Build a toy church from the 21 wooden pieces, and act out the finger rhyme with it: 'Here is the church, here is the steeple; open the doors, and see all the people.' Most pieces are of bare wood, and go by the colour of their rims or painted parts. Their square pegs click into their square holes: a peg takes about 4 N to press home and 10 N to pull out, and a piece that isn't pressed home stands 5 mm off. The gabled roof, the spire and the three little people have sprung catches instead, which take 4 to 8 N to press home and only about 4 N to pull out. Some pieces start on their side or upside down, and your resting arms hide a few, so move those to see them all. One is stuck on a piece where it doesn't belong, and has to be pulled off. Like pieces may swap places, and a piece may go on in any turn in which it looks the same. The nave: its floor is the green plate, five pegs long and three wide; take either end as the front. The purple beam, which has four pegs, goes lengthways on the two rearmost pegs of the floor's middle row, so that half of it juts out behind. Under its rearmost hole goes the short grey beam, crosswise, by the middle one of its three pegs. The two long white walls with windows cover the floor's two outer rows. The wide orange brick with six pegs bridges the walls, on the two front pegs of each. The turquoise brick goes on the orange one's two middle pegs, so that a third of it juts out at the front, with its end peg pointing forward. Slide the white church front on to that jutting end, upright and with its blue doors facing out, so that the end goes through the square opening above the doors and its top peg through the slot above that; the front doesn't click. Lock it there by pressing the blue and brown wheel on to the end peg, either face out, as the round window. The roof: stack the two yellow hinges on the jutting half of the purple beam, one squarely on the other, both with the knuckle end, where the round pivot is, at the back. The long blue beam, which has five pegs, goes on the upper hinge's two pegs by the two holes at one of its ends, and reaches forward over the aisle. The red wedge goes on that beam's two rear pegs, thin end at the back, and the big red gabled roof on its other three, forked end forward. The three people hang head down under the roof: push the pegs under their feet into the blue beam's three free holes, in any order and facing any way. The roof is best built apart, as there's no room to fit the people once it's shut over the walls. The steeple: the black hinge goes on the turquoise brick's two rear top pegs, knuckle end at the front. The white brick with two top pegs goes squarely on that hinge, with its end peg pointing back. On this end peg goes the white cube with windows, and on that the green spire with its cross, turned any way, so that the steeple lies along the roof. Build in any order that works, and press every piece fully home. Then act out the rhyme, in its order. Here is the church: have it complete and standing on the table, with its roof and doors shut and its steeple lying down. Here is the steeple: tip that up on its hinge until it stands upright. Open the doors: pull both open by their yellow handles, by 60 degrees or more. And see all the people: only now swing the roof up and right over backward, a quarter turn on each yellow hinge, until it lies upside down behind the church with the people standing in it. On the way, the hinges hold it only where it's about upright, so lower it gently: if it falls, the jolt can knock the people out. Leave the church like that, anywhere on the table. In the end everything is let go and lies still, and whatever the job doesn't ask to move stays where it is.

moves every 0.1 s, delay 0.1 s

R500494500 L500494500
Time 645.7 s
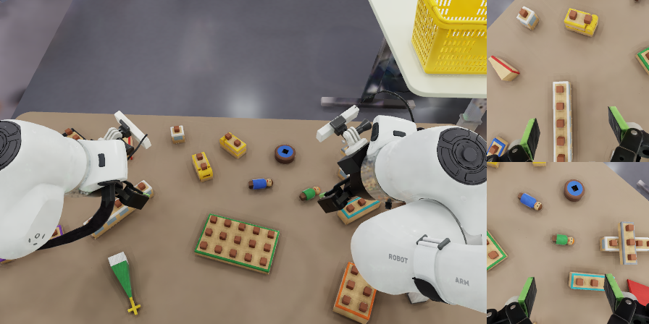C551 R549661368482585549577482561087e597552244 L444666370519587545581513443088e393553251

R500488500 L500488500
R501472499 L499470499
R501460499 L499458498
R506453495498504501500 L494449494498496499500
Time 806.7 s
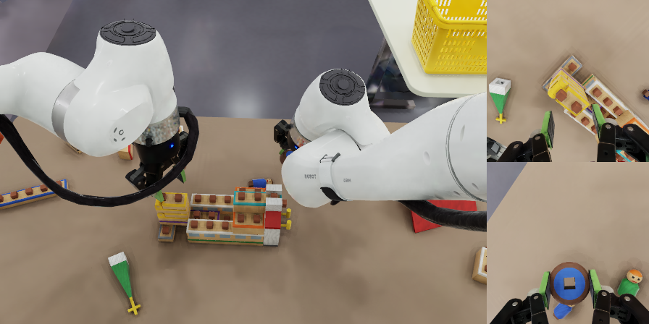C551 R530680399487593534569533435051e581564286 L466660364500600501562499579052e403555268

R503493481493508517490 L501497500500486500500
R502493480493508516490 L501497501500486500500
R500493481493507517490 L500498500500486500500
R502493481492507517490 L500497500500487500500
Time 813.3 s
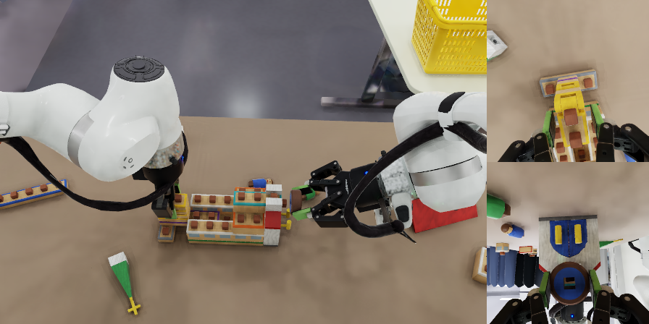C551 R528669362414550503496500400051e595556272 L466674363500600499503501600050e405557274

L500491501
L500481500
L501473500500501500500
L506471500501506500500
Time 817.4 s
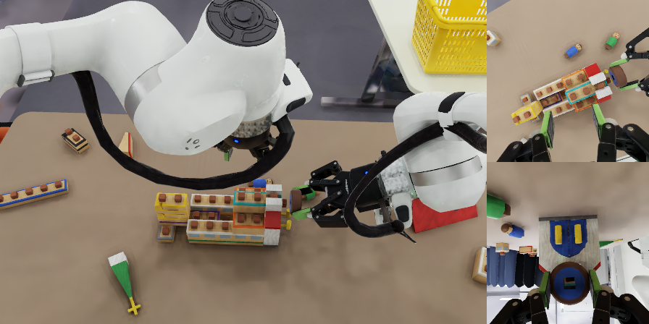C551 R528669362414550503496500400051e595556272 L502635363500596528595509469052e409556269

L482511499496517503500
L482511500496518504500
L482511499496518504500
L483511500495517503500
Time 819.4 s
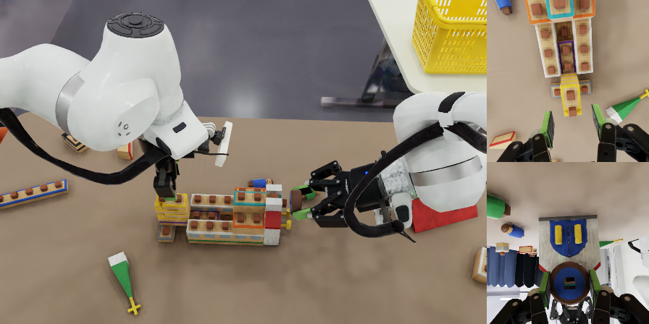C551 R528669362414550503496500400051e595556272 L468657364499600501502501400052e403555268

L497507501499504499500
L498504500
L499505500
L500507501
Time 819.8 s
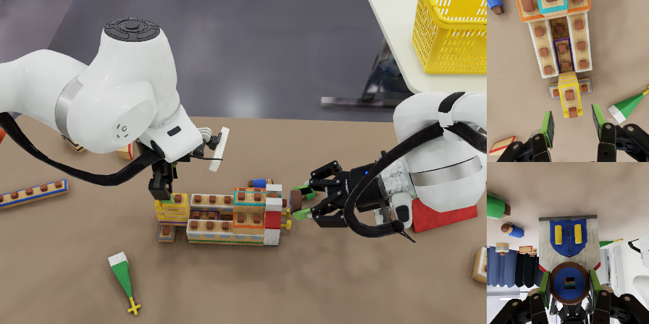C551 R528669362414550503496500400051e595556272 L467659364500600500498500400052e403555269

L500506501
L500503501
hold
hold
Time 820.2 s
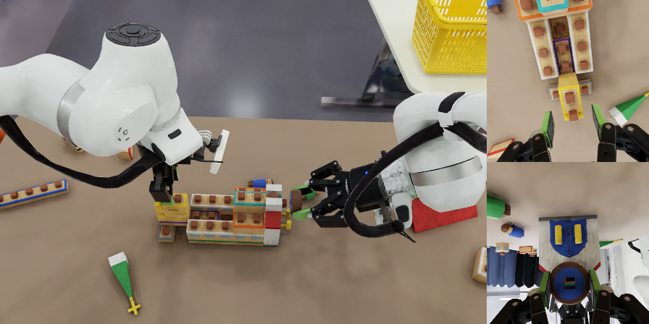C551 R528669362414550503496500400051e595556272 L467661364500600500498500400052e404555270

hold
L497507500
L494515500
L495521501
L499519502
L501514501
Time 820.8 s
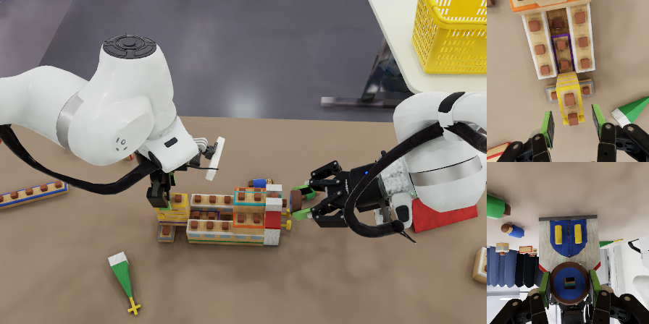C551 R528669362414550503496500400051e595556272 L465667364500600500498500400052e404556271

L501511500
L501508500
L501507501
L501507501
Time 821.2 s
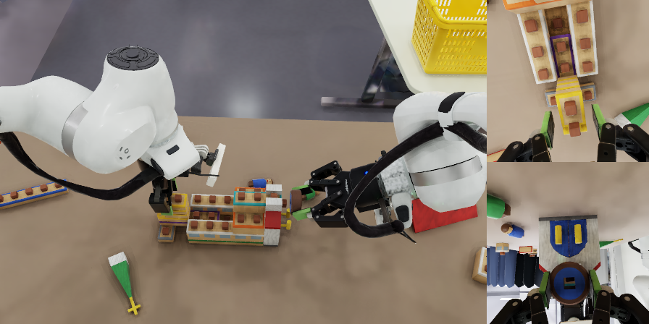C551 R528669362414550503496500400051e595556272 L465671364501600500497500400052e405556272

L500508500
L500509500
L501508501
L501504501
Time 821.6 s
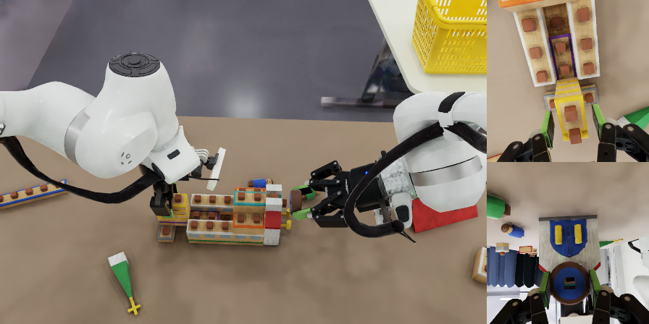C551 R528669362414550503496500400051e595556272 L465673364500600500497500400052e405556273

L501502501
hold
hold
L500500500501500500460
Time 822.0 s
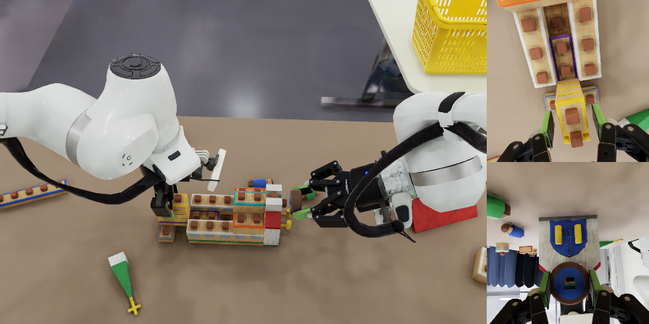C551 R528669362414550503496500400051e595556272 L465674364501600500497500400052e405557274

L500500500501500500460
L500500499500500500460
L500500500500500500462
L500500500500500500469
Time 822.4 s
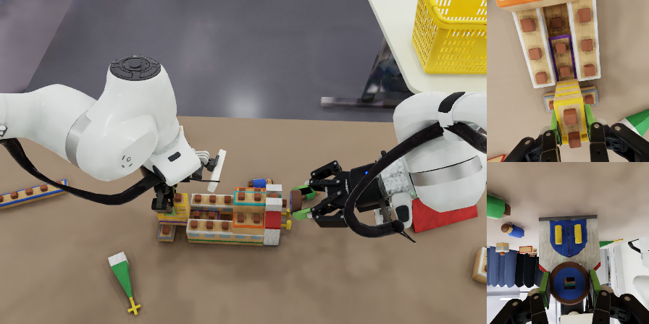C551 R528669362414550503496500400051e595556272 L465674364501600501497501400032e405557274

L500500500500500500469
R499502500500500501490 L500500501500500500469
R497503499
R497502500
hold
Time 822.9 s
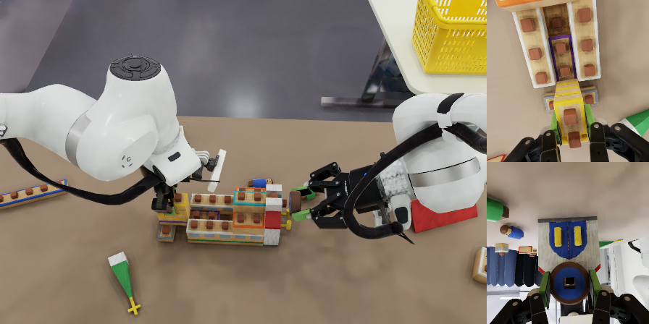C551 R527670362413549503497500400051e595556273 L465674364501600501497501400032e405557274

R499499501
R498500500
R497500500
R496500500
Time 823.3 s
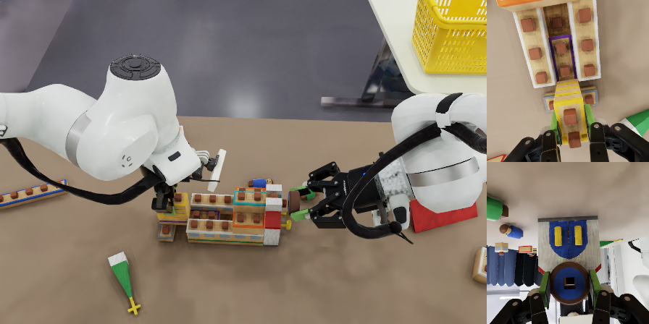C551 R527670362413549503497500400051e595556273 L465674364501600501497501400032e405557274

R495500500
R493500500
R495500501
R498500501
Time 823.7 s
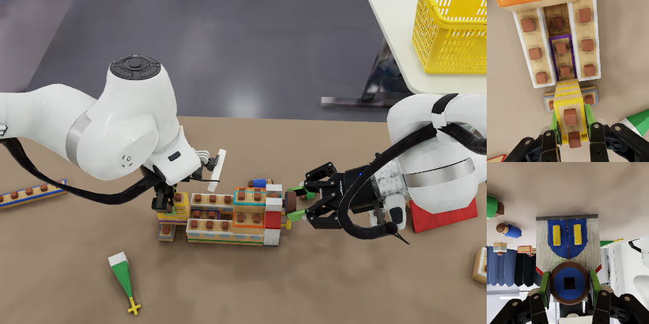C551 R525670362413549503497500400051e594556273 L465674364500600501497501400032e405557274

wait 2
R495500501
R490500500
R487500500
R487500500
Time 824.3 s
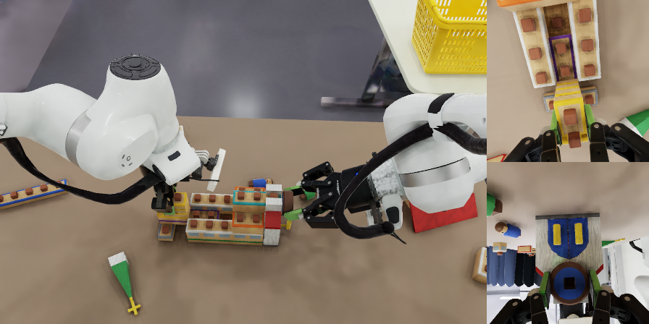C551 R523670363413549503496500400051e594556273 L465674364500600501497501400032e405557274

R490500499 L502500499
R490500499 L503500498
R489500499 L503500498
R489500499 L503500498
R490500499 L503500498
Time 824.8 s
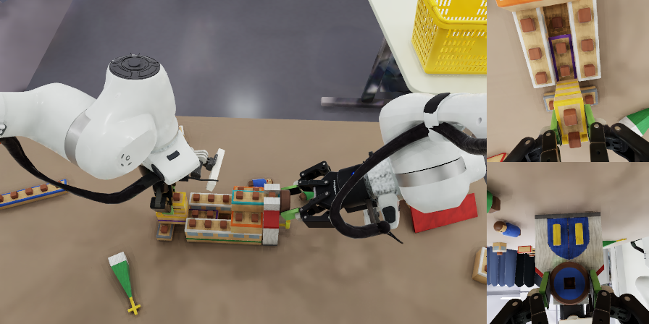C551 R522670363413550504496500400051e594556274 L464674365500600501497501400032e405557274

R490500498 L504500498
R493500498 L504500498
R496500498 L504500498
R499500498 L504500498
R502500498 L504500498
R505500498 L504500498
R504500498 L503500498
R502500499
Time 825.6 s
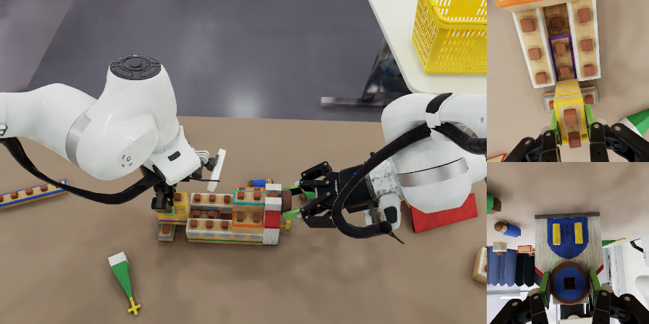C551 R523670363413549503496500400051e594556274 L465674364500600501497501400032e405557274

hold
hold
hold
R500500499500499500514 L500500500500500500520
R500500500500500500511 L500500500500500500520
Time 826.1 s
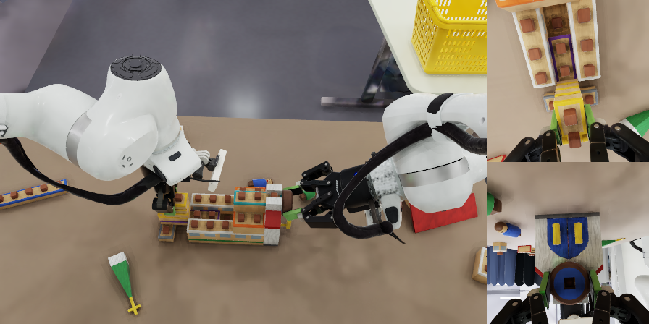C551 R523670363413549503496500400051e594556274 L465674364501600501497501400032e405557274

R500500500500500500511 L500500500500500500520
R500499500500500500507 L498500501500500500513
R503498500 L498495501
R506497500 L499491501
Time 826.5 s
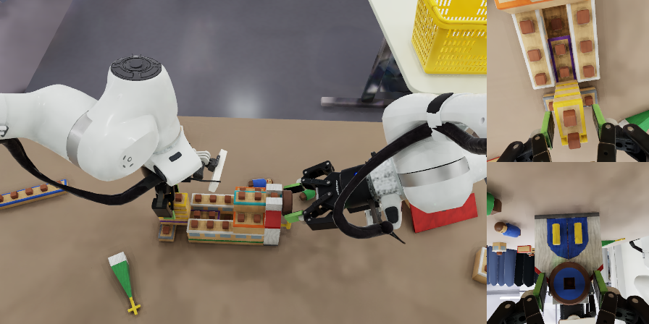C551 R523670363413549503496500400063e594556274 L466674364501600500497500400052e405557274

R513493500 L498480500
R517489499 L497474500
R517487499503498497500 L490477502499498501500
R514489498505497495500 L484485504499497502500
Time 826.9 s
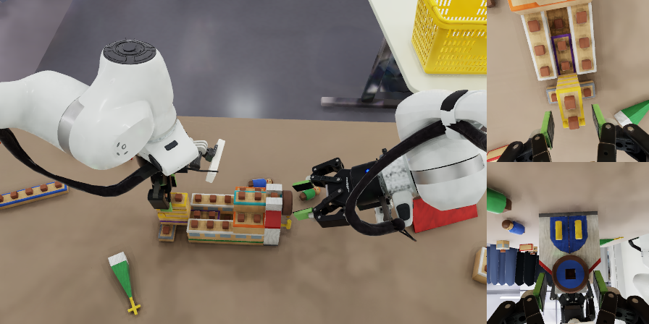C551 R529667363413550503497501400063e595555271 L464666364501600501498501400052e404556271

R506492499508495491500 L477498507499497503500
R503494499510493489500 L473502508499497504500
R500495500511492487500 L471505507499496504500
R500494500510492487500 L471506508499496503500
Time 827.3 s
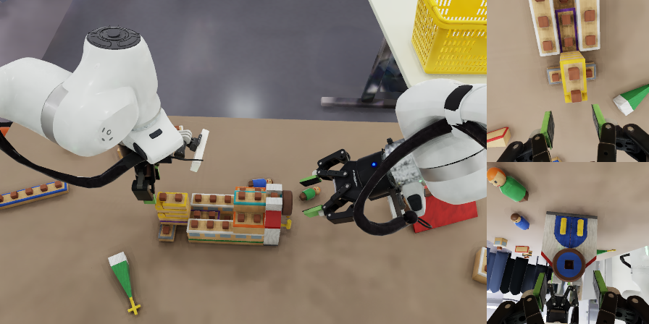C551 R532664362421561503507513401063e594554264 L455665367497600500503500400052e402555270

R501495500509492488500 L473506508499496503500
R500494500509491488500 L472506509499496503500
R500495501509490488500 L472505509499496504500
R500495500508490487500 L472505508499496504500
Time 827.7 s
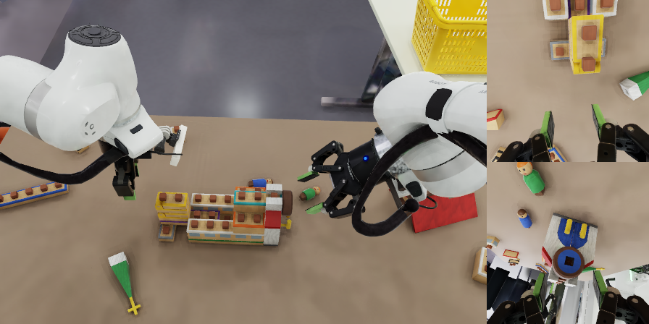C551 R532662362432574502523524406063e592553259 L444667371493600498509499400052e401555271

R500494500508490488500 L472505508499496504500
R501494500508490488500 L472506509499496503500
R501494500507489488500 L472506510499496504500
R500495501506489487500 L472505509499496504500
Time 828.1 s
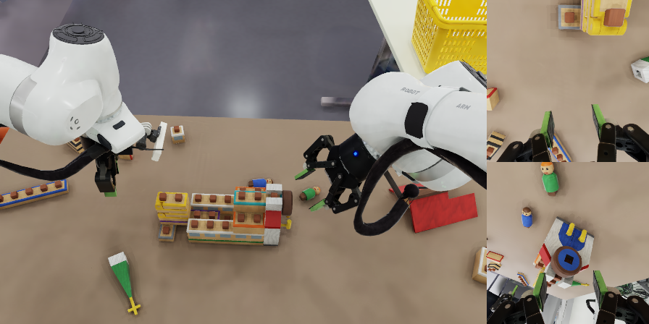C551 R532659362446584502542529414063e591553256 L432670374489599497514498401052e400556273

R500494502506489488500 L473505509499496504500
R500494500505489488500 L472505509499496503500
R501494499504489488500 L471506509499496504500
R500493500504488488500 L472505509499496504500
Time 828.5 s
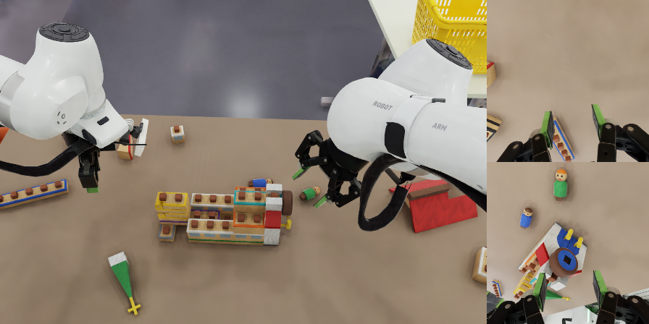C551 R533657362462592501561526425063e590553255 L421672377485599495520498402052e399557276

R500494501504488489500 L472505509500496504500
R501495501503488489500 L472505509500496504500
R500495501502488488500 L471506509500496504500
R499494501502488489500 L473506510500496503500
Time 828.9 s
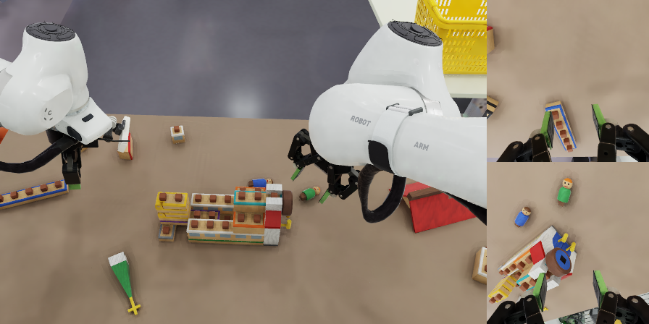C551 R533655362476597501575519437063e590553255 L411674380481598494525499403052e398557279

R499496501501493494500 L484503507500498502500
R500498500500495495500 L486503505500498502500
R501498500500494494500 L486503505500498503500
R498496501501493493500 L481504506499497503500
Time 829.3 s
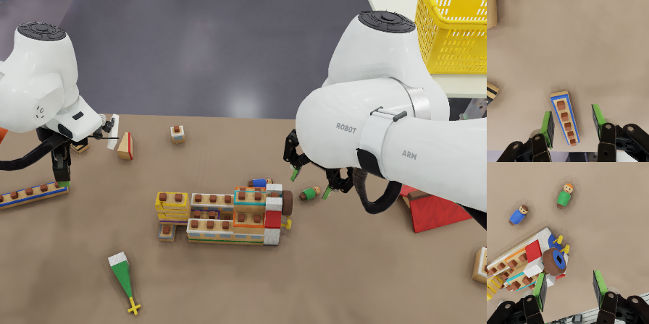C551 R534654362487599500584511447063e589553257 L403675383479597493529499404052e398558282

R498497501501496496500 L489503505
R500499500500497497500 L493503503
R500499500500497497500 L493504501
R498498501500497497500 L491506502500499501500
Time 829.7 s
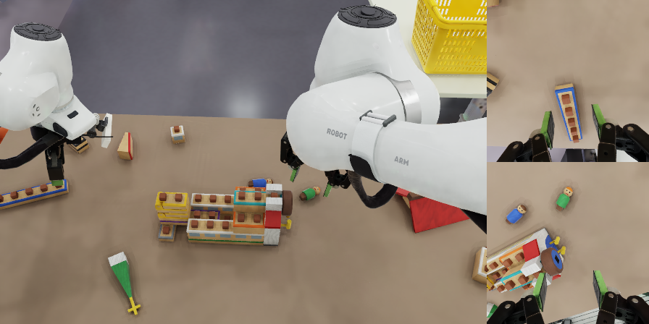C551 R534653362495600500589505454063e589553258 L398677385477597492532499405052e397559284

R498498501500497498500 L493506503
R499499500499497498500 L494505502
R499499500500497498500 L495505501
R498498500500497497500 L495506501500499501500
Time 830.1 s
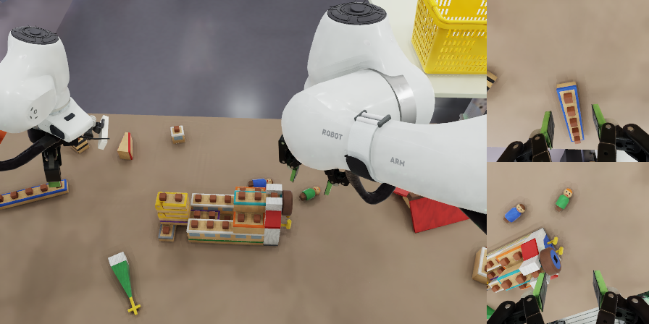C551 R534652362498600500591502458063e588553259 L396679385476597491532499405052e397560285

L497505501
L498502502
L499500502
hold
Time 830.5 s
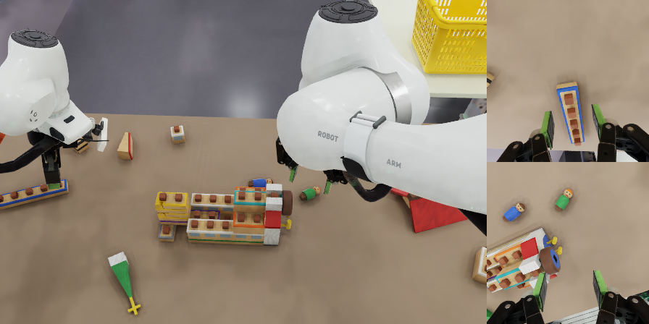C551 R534651362501600500592499460063e588553259 L395680385476597491533499406052e397560286

hold
hold
L497506501
L495512501
L495517500
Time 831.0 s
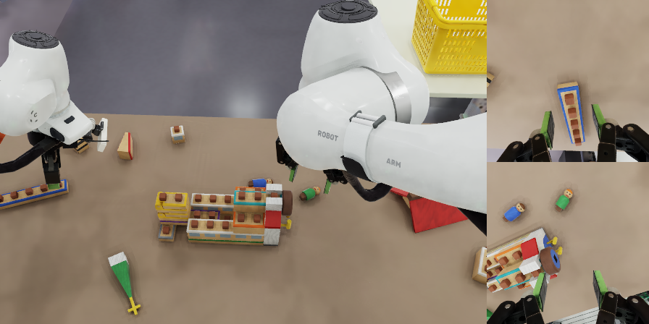C551 R533652362500600500592500460063e588553260 L394682385476597491533500406052e397560287

L496515499
L497511499
L497508500
L498508500
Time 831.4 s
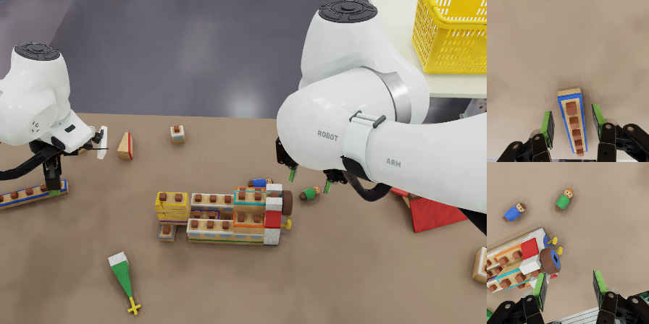C551 R533652362500600500592500460063e588553260 L393687385476597491533500406052e397561289

L498507500
L498507500
L498507499
L498507499
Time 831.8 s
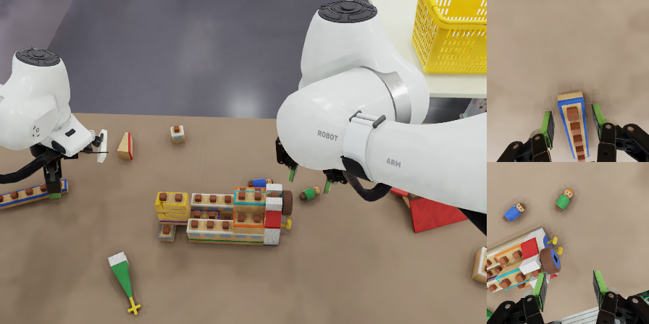C551 R533651362500600500592499460063e588553260 L392689385476597491533500406052e397562290

L499503500
hold
hold
hold
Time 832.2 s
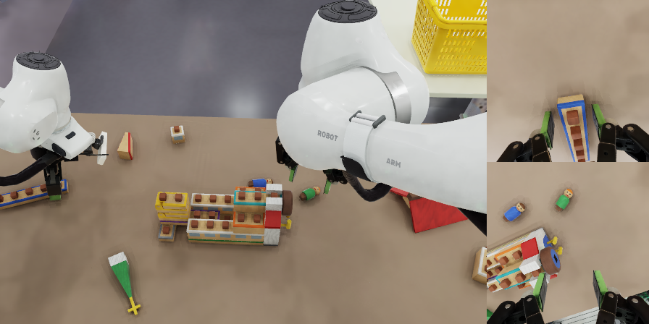C551 R533651362500600500592499460063e588553260 L392691385476597491533500406052e397562291

hold
R498501502500502502487 L500500500501501500460
R496501504500504503486 L500500500501501500460
R492502509499507506488 L500500499500500500460
R488502512498511508500 L500499499500500500461
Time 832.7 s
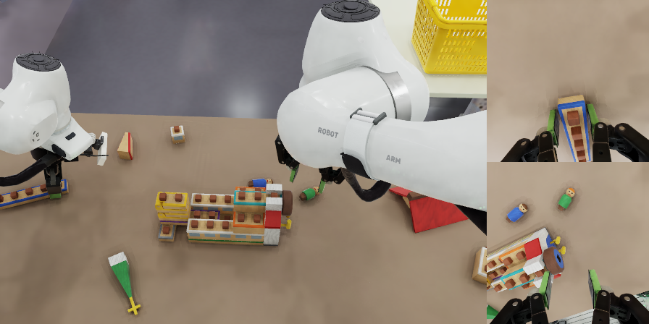C551 R532652363498600500591501458051e588553260 L392691385475597492532500405039e397562291

R484502515498513510500 L500499500500500500469
R483502515498514510500 L500500500500500499469
R483502515497514511500 L500495500500500499469
R484502515496513511500 L500490500
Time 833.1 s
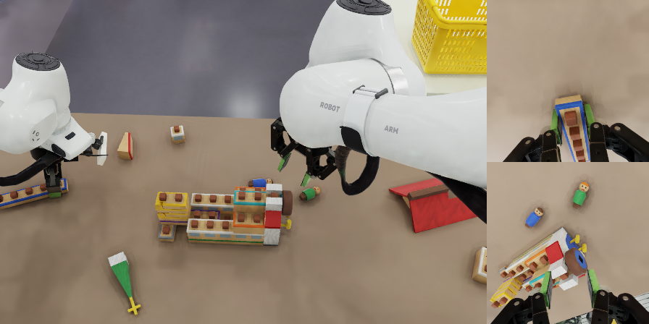C551 R526652368485599498580511441049e589555265 L392691385476597492533500406031e397562290

R485502516496513510500 L504477501500500498490
R484502514496512509500 L509468501499501496490
R490501508498507506500 L508476501499501497490
R493501507498506505500 L510479501499501496490
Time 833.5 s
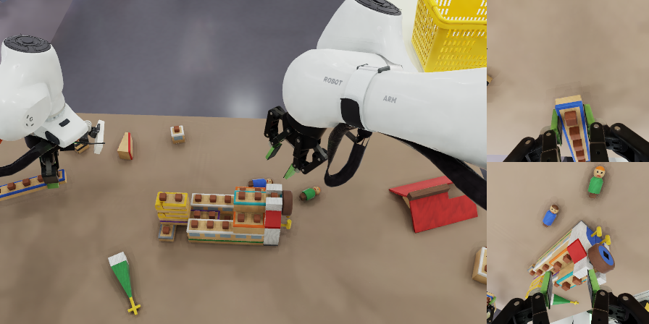C551 R519653374469595497564518426049e589556272 L394681385479597492532499405031e396560286

R493500508497508505500 L515479502500501493490
R490501510496508506500 L519467504500501491490
R494501507498504504500 L510477500499500495490
R495500506498504504500 L511483501499500495490
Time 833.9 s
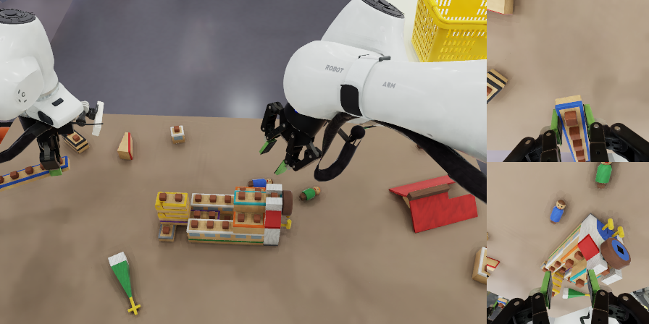C551 R516654377463593496556519419049e589557275 L399672386487599492531497405031e396558282

R493500507497507505500 L516481504499501493490
R491501510496508506500 L521468506500502490490
R494502508498505504500 L512476501499501494490
R494500506498504504500 L513482502500501494490
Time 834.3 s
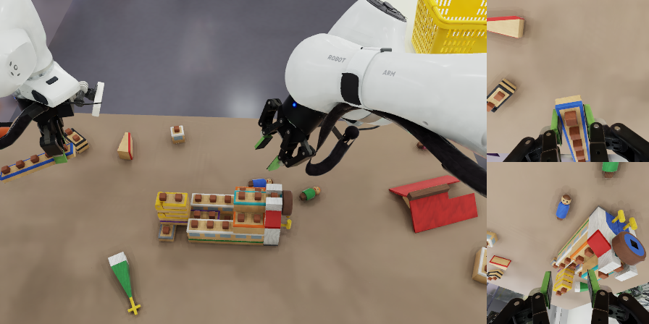C551 R513654380455589495547519414049e589559279 L406662387497600491529493404031e396557280

R492500507497506505500 L518479504500501492490
R491501509496507506500 L522470505500501490490
R489503512495509506500 L523474503499502489490
R487501513493510507500 L527483505500502487490
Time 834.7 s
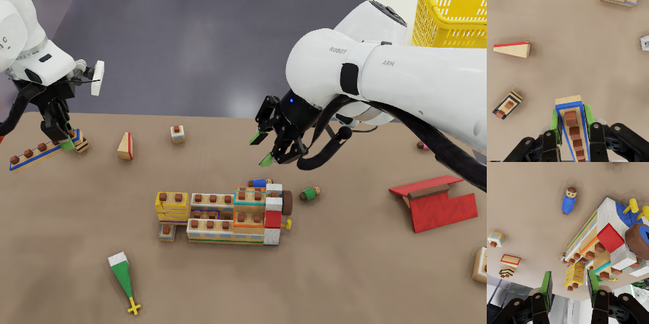C551 R510655383448585495537517409049e590561282 L413652388509599491526489404031e396557278

R486501513493510508500 L531493507500502486490
R487502513493509508500 L529498507500502486490
R488501512493509508500 L530501507500502486490
R486500512493508508500 L529500507501502486490
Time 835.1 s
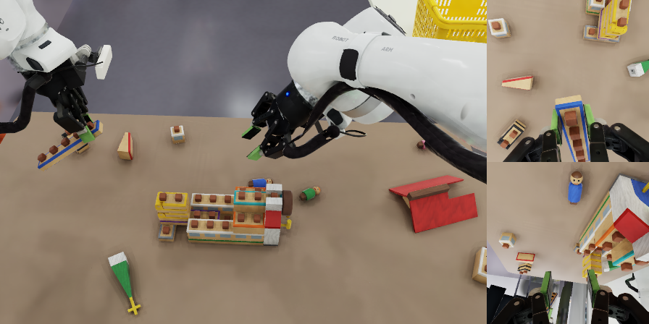C551 R504655388438579494522510403049e590564288 L425649390528596490521484403031e396558280

R487501512493508508500 L530499507501501486490
R488502512493508507500 L529500507501501486490
R489501512493507507500 L529501508501502487490
R488500511493507506500 L529501508502502487490
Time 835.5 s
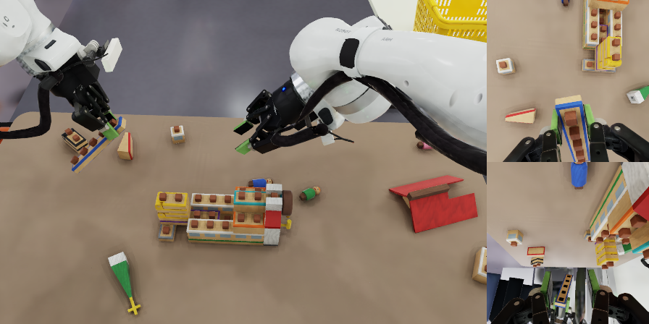C551 R500656392430571494511502401049e590567293 L436648392544589490516482403031e396558282

R489501510492506506500 L530500508502501486490
R489501509493505506500 L529500508502501486490
R490502509494505505500 L529500507501501486490
R491502508495505504500 L530500508501501486490
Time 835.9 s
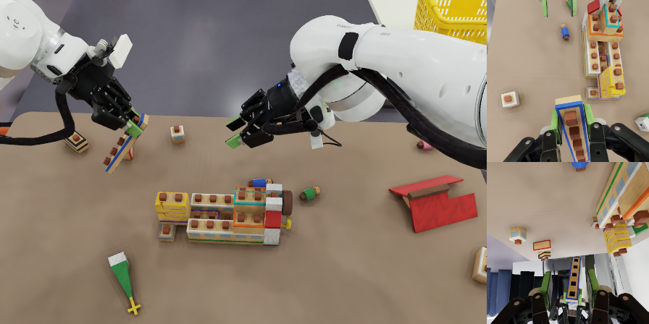C551 R494656397423563493501491400049e590571299 L450648394562578490509481402031e397560287

R491503505497503503500 L530501508502501486490
R490504504498502503500 L528502507502501487490
R492505503498502502500 L529503507502501487490
R493504503 L529504508502501487490
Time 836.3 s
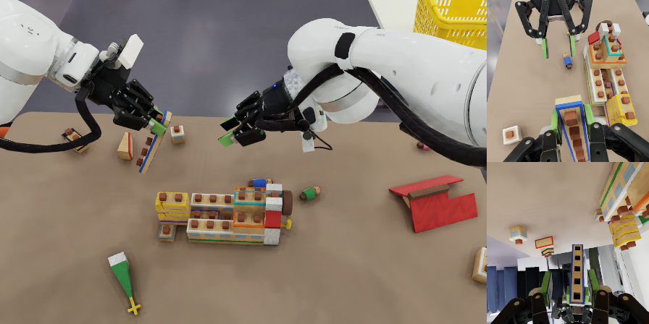C551 R491657398420559493498486401049e590574302 L461648396574566490504481402031e397562291

R496502502 L527505508502501487490
R497501501 L523504507502501489490
R499502501 L517502505501500491490
L514501504501500493490
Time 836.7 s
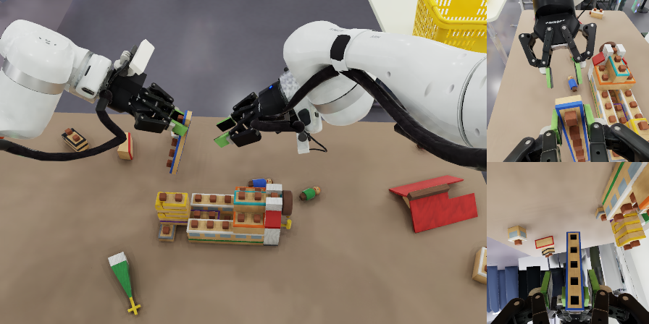C551 R489658399419558493497485401049e589575303 L473650398585551491499483401031e398566297

L511501503501500494490
R500501501 L510501503501500495490
R500501501 L508501503500500496490
R499502500 L507501502500501496490
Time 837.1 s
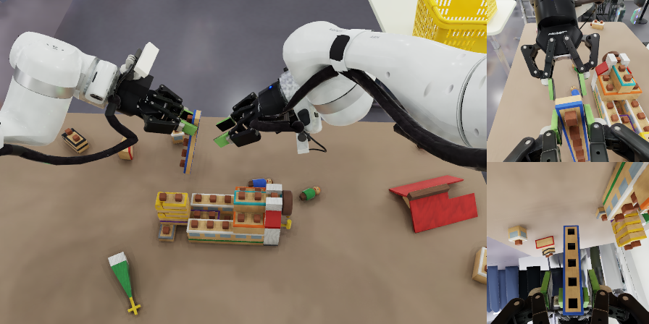C551 R488659399419558493497485401049e589575303 L477650399589545491498484401031e399568299

L505501502
L505501503500500497490
R500501500 L507501502501500497490
L506501501
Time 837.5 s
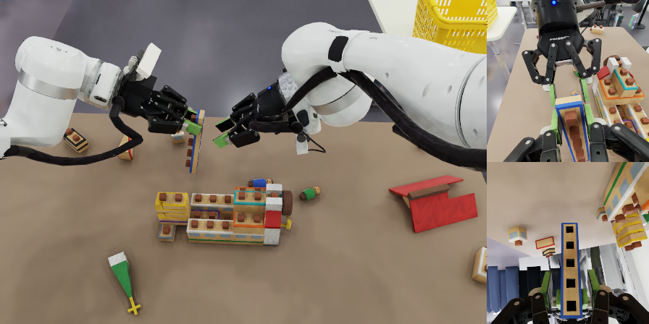C551 R488659399419558494497485401049e589575303 L479651400590542491497484401031e399569301

L503502501
L500500502
hold
hold
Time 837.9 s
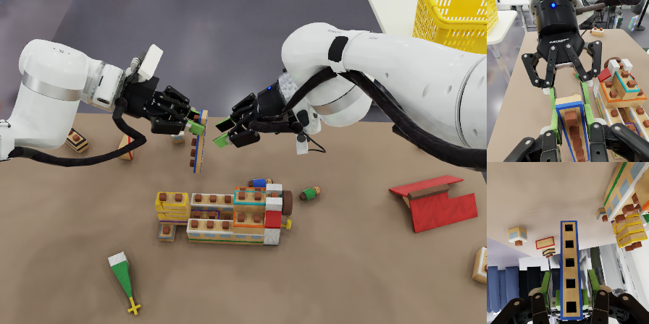C551 R488659399419559494497485401049e589576303 L481651400591540491496485401031e399569302

hold
R493505499499500500500
R487511498
R483514498
R485511500
R489506500
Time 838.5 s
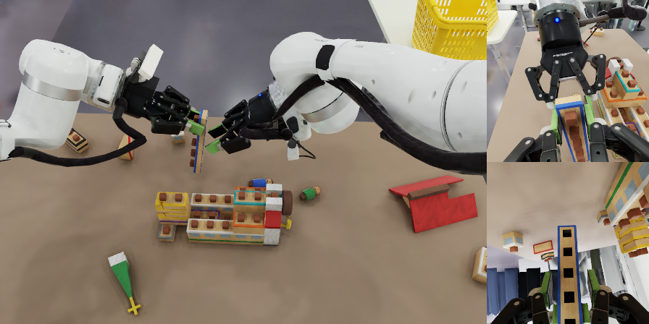C551 R483664398419559493497484401049e587578305 L481651400591540491496485401031e399570302

R491505501
R494504500
R495503501
R495502500
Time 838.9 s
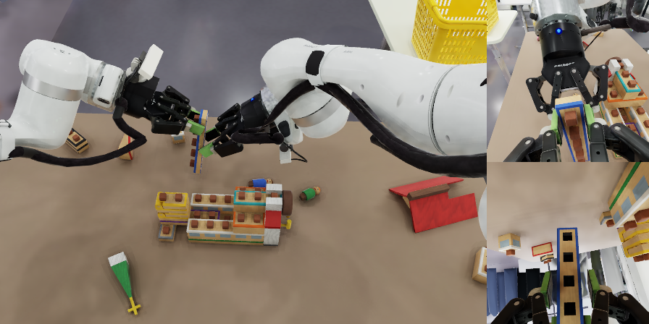C551 R480666398419559493497484401049e585580307 L481651400591540491496485401031e399570302

R494504500
R493505500
R494503501
R497501501
